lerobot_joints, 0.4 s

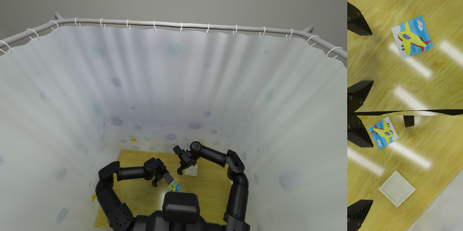R joints -97 -25 100 -87 -167 63 -76, 415 -71 149, 5 -12 -99, 61 -78 13, 108. L joints -78 49 -97 -122 -12 32 -79, 352 130 39, -1 0 -100, -72 69 0, 97. Camera -74 32 1257, 70 3 -72, 7 -100 3
{"right_j1.pos": -97.3, "right_j2.pos": -24.7, "right_j3.pos": 100.3, "right_j4.pos": -86.7, "right_j5.pos": -166.8, "right_j6.pos": 62.6, "right_j7.pos": -76.3, "right_grip.pos": 100, "left_j1.pos": -78.2, "left_j2.pos": 49.4, "left_j3.pos": -97.3, "left_j4.pos": -121.7, "left_j5.pos": -11.9, "left_j6.pos": 31.6, "left_j7.pos": -79.2, "left_grip.pos": 90}

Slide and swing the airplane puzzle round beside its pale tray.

{"right_j1.pos": -92.9, "right_j2.pos": -20.2, "right_j3.pos": 104.1, "right_j4.pos": -101.7, "right_j5.pos": -149.4, "right_j6.pos": 51.7, "right_j7.pos": -68.1, "right_grip.pos": 100, "left_j1.pos": -82.2, "left_j2.pos": 59.3, "left_j3.pos": -96.3, "left_j4.pos": -108.8, "left_j5.pos": -12.5, "left_j6.pos": -7.4, "left_j7.pos": -78.7, "left_grip.pos": 90}
